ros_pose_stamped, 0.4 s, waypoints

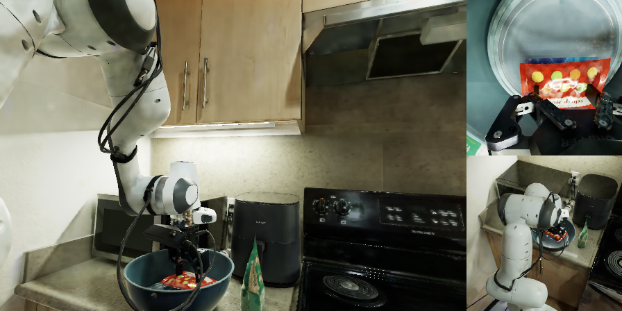R 572 67 73, 13 -3 -99, 23 97 0, 77. Camera -25 -293 387, 93 37 8, 37 -93 4
pose: {position: {x: 0.5717, y: 0.0674, z: 0.0731}, orientation: {x: 0.114, y: 0.991, z: -0.009, w: 0.068}}
gripper: {position: 0.0768}

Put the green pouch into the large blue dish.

pose: {position: {x: 0.5821, y: 0.0362, z: 0.2014}, orientation: {x: 0.025, y: 0.999, z: -0.007, w: 0.048}}
gripper: {position: 0.0818}
